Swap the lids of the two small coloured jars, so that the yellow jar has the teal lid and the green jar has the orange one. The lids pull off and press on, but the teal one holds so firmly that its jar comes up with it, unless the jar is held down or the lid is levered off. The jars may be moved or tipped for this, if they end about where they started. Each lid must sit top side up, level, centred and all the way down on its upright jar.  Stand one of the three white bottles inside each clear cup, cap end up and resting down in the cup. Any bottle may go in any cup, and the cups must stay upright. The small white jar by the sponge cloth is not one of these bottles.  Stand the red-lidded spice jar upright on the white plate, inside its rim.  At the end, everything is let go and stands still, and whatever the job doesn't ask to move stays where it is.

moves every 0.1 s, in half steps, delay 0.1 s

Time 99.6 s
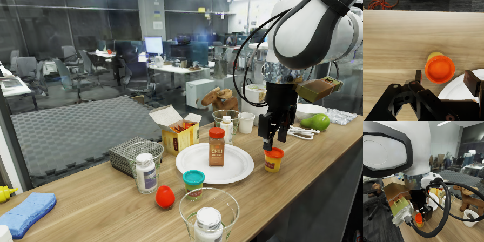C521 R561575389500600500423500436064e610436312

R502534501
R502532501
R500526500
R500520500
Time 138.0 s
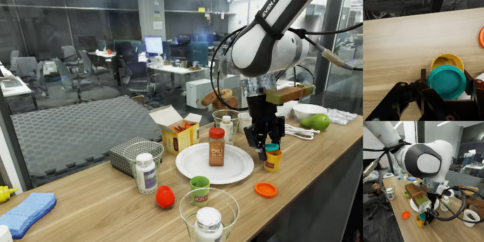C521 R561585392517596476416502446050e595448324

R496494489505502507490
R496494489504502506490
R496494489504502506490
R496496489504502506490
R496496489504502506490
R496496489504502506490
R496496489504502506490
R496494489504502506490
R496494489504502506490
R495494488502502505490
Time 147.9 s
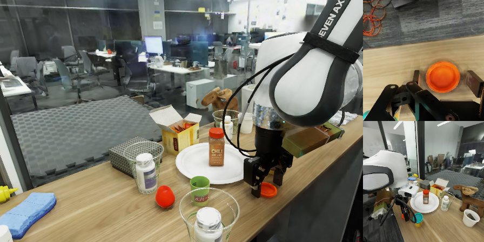C521 R550593366502600499414501448069e598440311

R496498504
R496498504
R496498504
R496498504
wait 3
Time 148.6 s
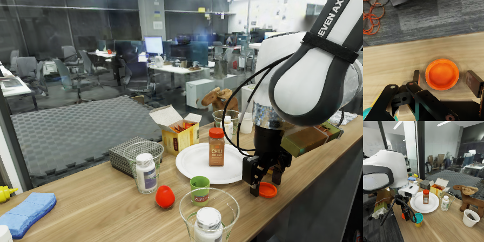C521 R549593367501600499414500449069e598440311

hold
hold
R504500497
R504500497
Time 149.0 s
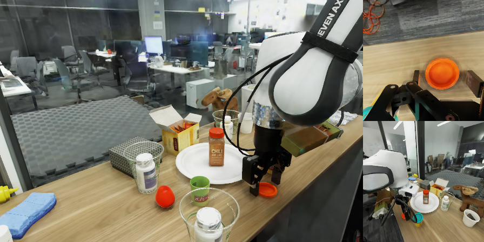C521 R549593367500600500414500448069e598440311

R504500497
hold
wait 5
R500498500502500501460
R500498500502500501460
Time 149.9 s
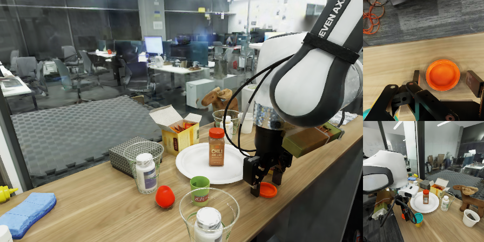C521 R549593367500600500414500448067e598440311

R500498500500500500460
R501498498500500500460
R501498498500500500460
R501498498500500500460
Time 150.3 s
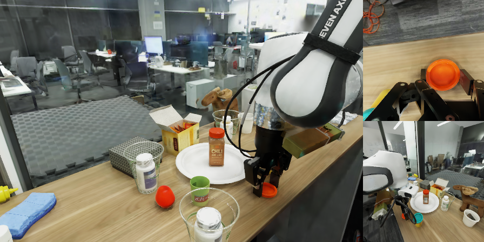C521 R549593367500600500414500448050e598440311

R498498499500500500460
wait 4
R498470499
R498440499
R490396497499496497490
R484360492496494494490
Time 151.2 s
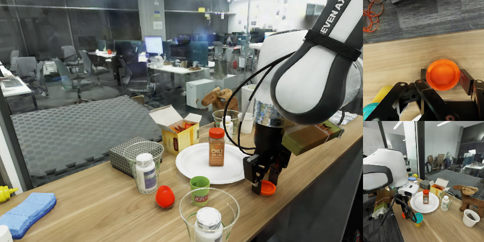C521 R548590367499600501415499448050e600439310

R456350489492486489490
R429354489491480487490
R414394493490476484490
R407436494488474483490
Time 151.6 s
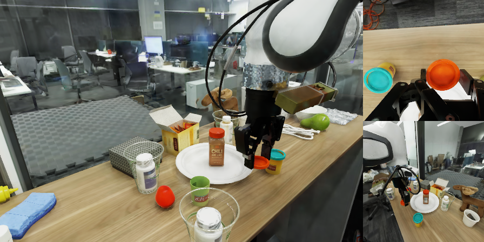C521 R540570366500600497419499442050e607434303

R409470499488472480490
R433494504491478482490
R428506509489478481490
R424510509489476481490
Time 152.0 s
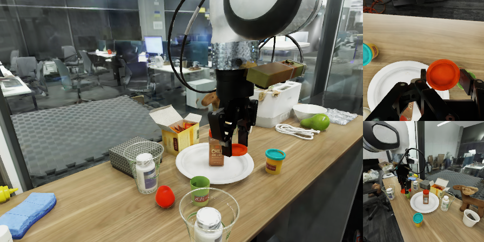C521 R528563363505600493427499432050e603435303

R415508509489476481490
R426506510490480484490
R432508511492482485490
R441508511492484485490
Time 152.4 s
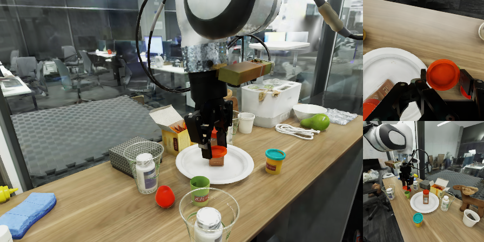C521 R517563363511599490435499424050e595440307

R448506510494484486490
R455504509494486486490
R464504509496488487490
R472504511497492487490
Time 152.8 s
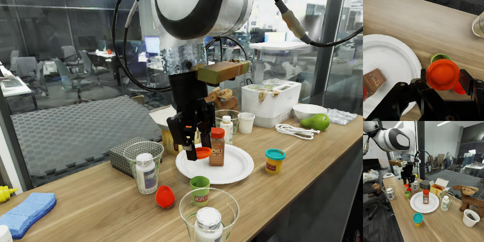C521 R509564362515598487440498420050e588445310

R477504511497492487490
R482504509499492488490
R482504509499492488490
R485504508499494488490
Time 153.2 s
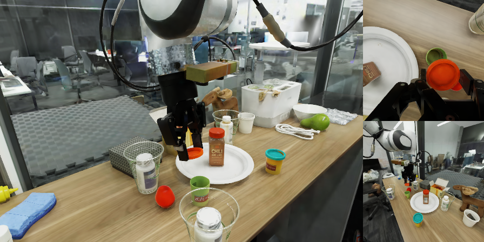C521 R505564362517598486443498418050e585448312

R489504508499494488490
R496504509501496489490
R502504510501498489490
R504504509501498489490
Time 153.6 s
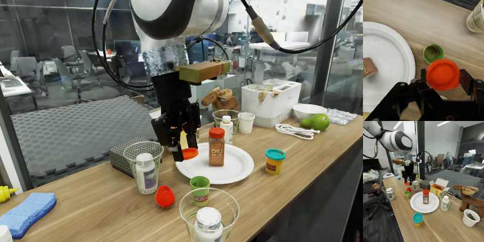C521 R502564362518597485445497417050e583449312

R506502510503498490490
R506502510502498492490
R507502508502498492490
R507502508502498492490
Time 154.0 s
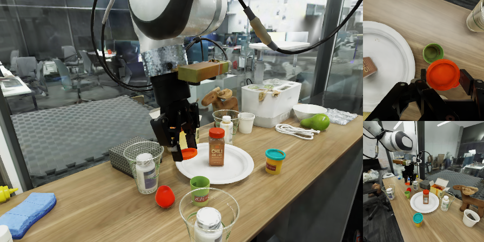C521 R502564362518597485445497417050e583450313

R509502509502498492490
R509502509503500490490
R509502509503500490490
R509502509503500490490
R509502509503500490490
R509502509503500490490
R504504509502500492490
R502504505
R500504504
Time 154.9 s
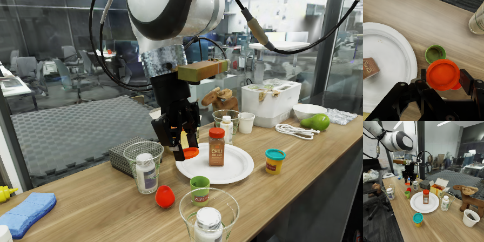C521 R503564363521597485446499416050e582450313

hold
hold
hold
hold
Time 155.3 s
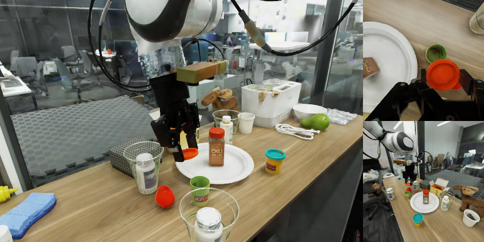C521 R503564363521597485446499416050e581451313

R501512503
R498524504
R497544505
R495560506
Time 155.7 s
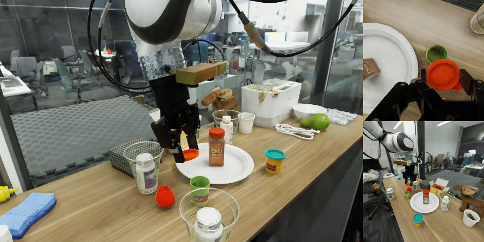C521 R503566363522596485445500416050e581452314

R492550507
R492550507
R492546507504500504490
R493542505504500506490
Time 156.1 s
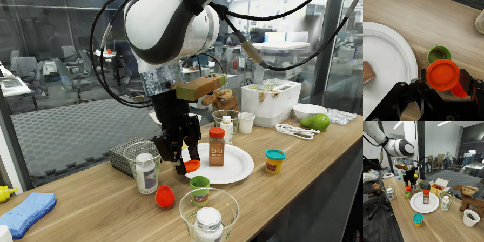C521 R504573363524596484445500416050e578455315

R493532505504500506490
R502522501504500506490
R507514495504500506490
R513510493504500506490
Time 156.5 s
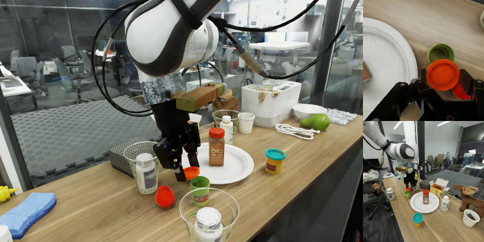C521 R503577363524596485446500416050e577456316

R517508488504500506490
R520504488
R523500485
R522496487504500506490
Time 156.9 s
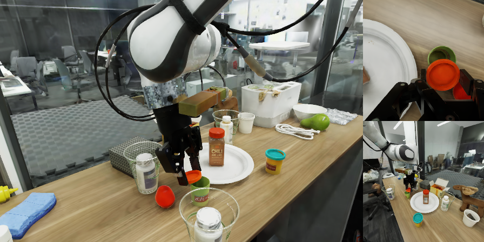C521 R505579362524596485446500416050e577456316

R517494488504500506490
R513494491504500506490
R510494494504500506490
R509494496504500506490
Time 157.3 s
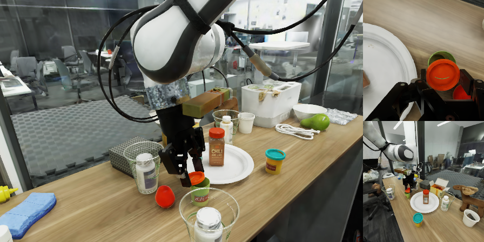C521 R506579361524596485445500416050e578455315

R507494495504500506490
R507494495504500506490
R507496495504500506490
R507496495504500506490
R506496496504500506490
R506494496
R506494496504500506490
R506494496
R506494496
R506496496
R509496496
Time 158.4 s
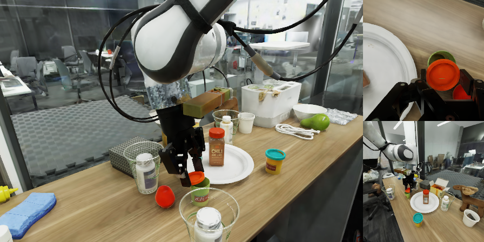C521 R506579361523596485445500416050e578455315

R510498494
R509500496
R507502495
R506502496
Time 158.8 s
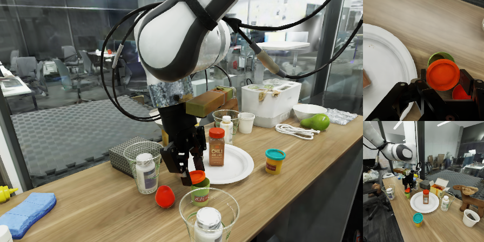C521 R507578361522597486445500416050e580453314

R504500497
hold
hold
hold
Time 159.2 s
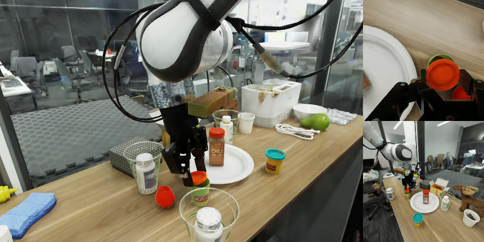C521 R507578361521597486445500416050e580452314

R503500499
R506500496
R511500492
R513500491
R516500490
R516498490
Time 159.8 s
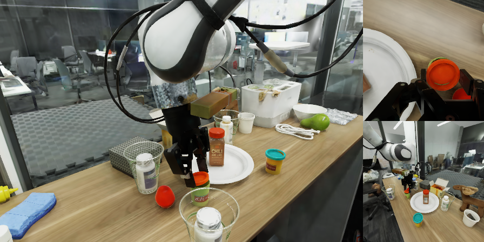C521 R509578360521597486445500416050e581452313

R513498491
R510498494
R510506494
R510516494
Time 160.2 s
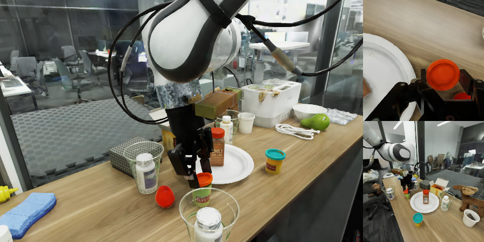C521 R510578359521597486445500416050e582450313

R513526491
R516532490
R520538488
R524548483
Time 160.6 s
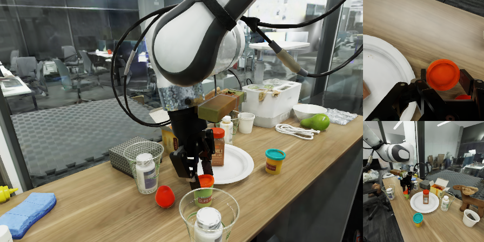C521 R511579358520597487445500416050e583450312

R530558481
R534568477496500494490
R536574478495500493490
R537576476496500491490
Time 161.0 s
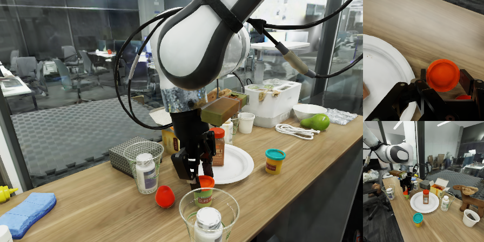C521 R511580358518598488445500416050e583449312

R537574476494500490490
R537574476494500490490
R527558482494500490490
R519544489494500490490
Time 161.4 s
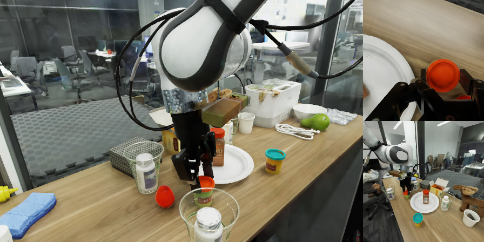C521 R511581358517598489445500416050e583449312

R509528496494500490490
R500514500494500490490
R500514500494500490490
R500514500494500490490
R499514502494500490490
R499514502494500490490
R499514502496500491490
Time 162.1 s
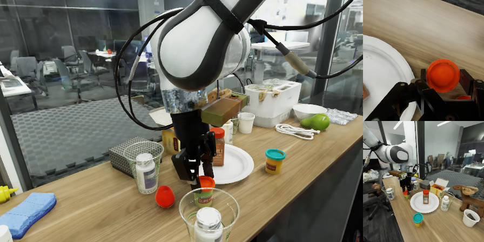C521 R511580358518598488445500416050e583449312

R499514502496500491490
R499514502495500493490
R499514502495500493490
R499514502495500493490
R499514502495500493490
R499514502495500493490
R497516501496500494490
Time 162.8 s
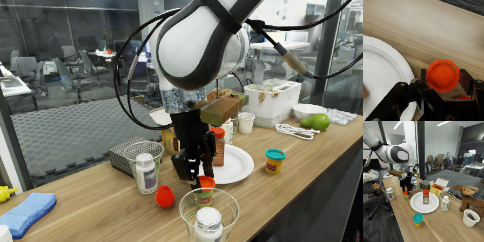C521 R511580358519597488445500416050e583449312

R499516502
R497510505
R495506511
R486506520
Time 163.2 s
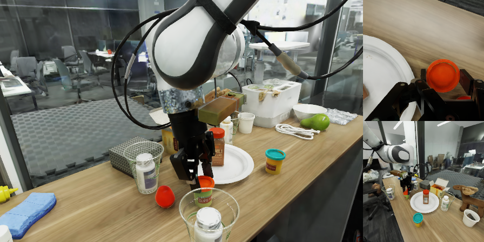C521 R511580358521597487445500416050e582450313

R482506527
R478506531
R480506526
R481506524
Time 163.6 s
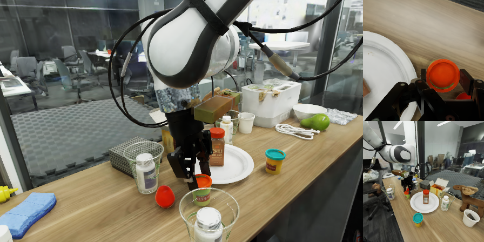C521 R509580360521597486445500416050e581452314

R482506522
R481506524
R480506526
R482506527
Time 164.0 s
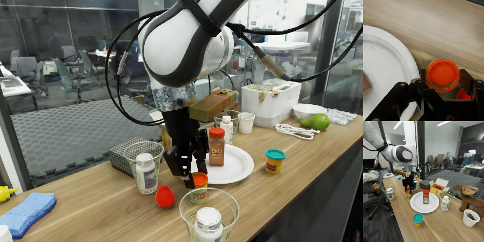C521 R508580362522597486445501417050e580453314

R485506521
R489506517
R492506512
R495506511
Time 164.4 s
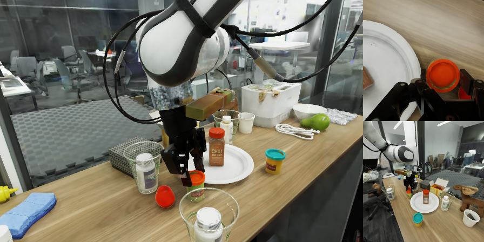C521 R506580364522597486445501417050e578455315

R496506509
R496506507
R496506507
R496506507
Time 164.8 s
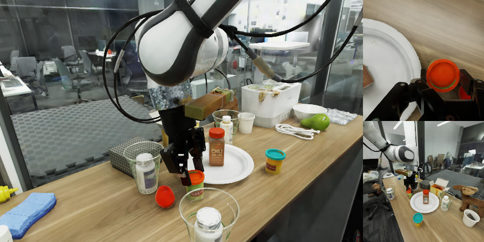C521 R506580364522597486445501417050e578455316

R497506505
R497506505500498500519
R498506504500498500519
R498506504500498500519
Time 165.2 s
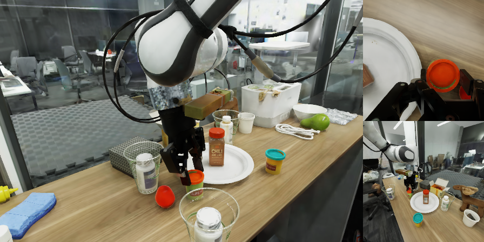C521 R506580365522597486445501416053e578456316

R496504503499500502512
R495498502
R494494504
R493492501
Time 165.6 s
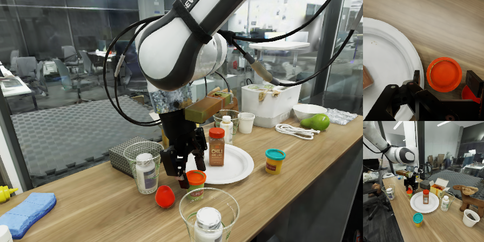C521 R507582365523596486445501417068e577456316

R493492501
R493492501
R494492499
R494492499
R494492499
R490472502
R486452506
R486420506
R490392502
R496374498
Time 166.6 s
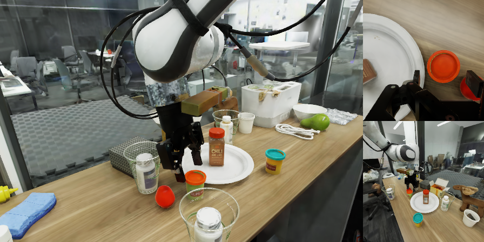C521 R504578367522597487445501417068e578456316

R501364494
R506398492
R508436488
R510470489
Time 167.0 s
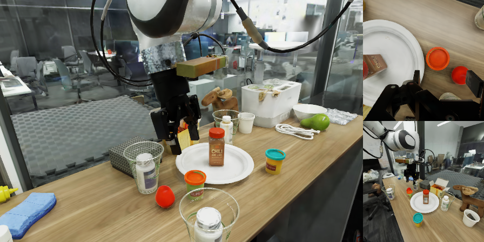C521 R503561367521597487445501417068e581451314

R510490489
R510494489
R508494488
R508494488
R507494490
R507494490
R507494490
R507494490
R507494490
R507494490
